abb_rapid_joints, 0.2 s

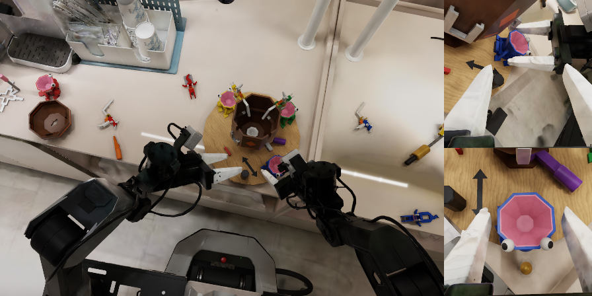R joints 28 122 -44 -38 11 -13, 393 -82 62, 54 53 -65, 69 -72 -1, 65. L joints -27 117 -37 -59 -33 -32, 354 42 148, 41 -84 -35, -52 -53 67, 69. Camera 164 24 935, 27 5 -96, 17 -99 0
T_ROB_R: MoveAbsJ [27.7,121.8,-44.0,-38.4,11.0,-13.2], vmax, fine, tool0;
T_ROB_R: g_MoveTo 65.3;
T_ROB_L: MoveAbsJ [-27.4,116.9,-37.0,-59.4,-32.9,-31.6], vmax, fine, tool0;
T_ROB_L: g_MoveTo 69.2;

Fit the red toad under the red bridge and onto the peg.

T_ROB_R: MoveAbsJ [26.8,119.2,-42.4,-37.4,12.0,-13.8], vmax, fine, tool0;
T_ROB_R: g_MoveTo 66.2;
T_ROB_L: MoveAbsJ [-25.1,115.4,-36.8,-56.4,-32.7,-30.6], vmax, fine, tool0;
T_ROB_L: g_MoveTo 70.2;
